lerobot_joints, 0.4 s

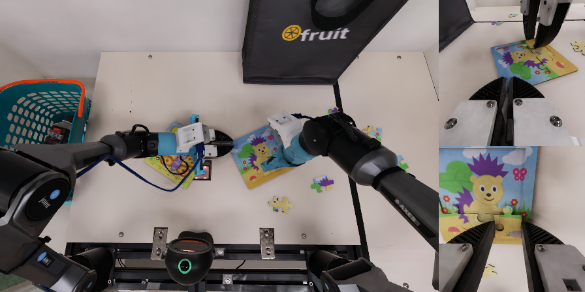R joints 16 94 -53 3 51 -10, 265 -193 20, 2 5 -100, 45 -89 -3, 37. L joints -23 121 -51 74 -57 -25, 311 -46 20, 12 -91 -39, -99 -12 -2, 4. Camera 143 -26 585, 28 1 -96, 1 -100 -1
{"right_j1.pos": 16.2, "right_j2.pos": 93.8, "right_j3.pos": -52.6, "right_j4.pos": 2.6, "right_j5.pos": 51.4, "right_j6.pos": -9.7, "right_grip.pos": 40, "left_j1.pos": -23.1, "left_j2.pos": 121.0, "left_j3.pos": -51.0, "left_j4.pos": 74.0, "left_j5.pos": -56.8, "left_j6.pos": -25.2, "left_grip.pos": 4}

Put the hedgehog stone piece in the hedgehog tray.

{"right_j1.pos": 15.8, "right_j2.pos": 94.1, "right_j3.pos": -52.8, "right_j4.pos": 3.2, "right_j5.pos": 51.4, "right_j6.pos": -9.9, "right_grip.pos": 35, "left_j1.pos": -23.1, "left_j2.pos": 122.1, "left_j3.pos": -49.9, "left_j4.pos": 75.2, "left_j5.pos": -52.6, "left_j6.pos": -25.4, "left_grip.pos": 4}
